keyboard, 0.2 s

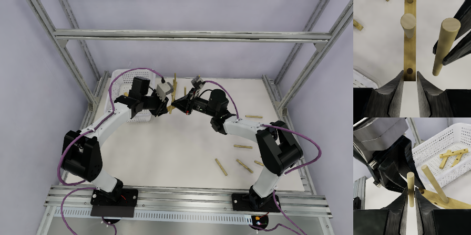R -19 672 535, -91 -5 40, 36 35 86, 8. L -62 734 547, 68 59 43, 54 -1 -84, 18. Camera 928, -1 83 56, 100 1 0

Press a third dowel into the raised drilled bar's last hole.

R> a3 f1 w1 e2 x8 L> x18
